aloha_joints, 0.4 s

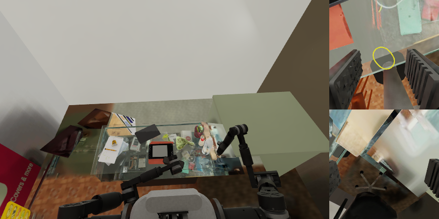R joints -65 61 85 -104 35 124 -28, 483 -430 96, 0 0 -100, 67 -75 0, 80. L joints -109 -113 162 -84 -1 104 -54, 406 -52 47, 19 -7 -98, -34 -94 0, 40. Camera -43 21 1268, 64 -2 -77, -5 -100 -2
[-1.897, -1.975, 2.828, -1.473, -0.024, 1.824, -0.947, 0.50, -1.127, 1.063, 1.476, -1.808, 0.612, 2.167, -0.492, 1.00]

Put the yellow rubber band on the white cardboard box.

[-1.862, -1.991, 2.801, -1.431, 0.026, 1.798, -0.955, 0.50, -1.127, 1.063, 1.476, -1.808, 0.612, 2.167, -0.492, 1.00]
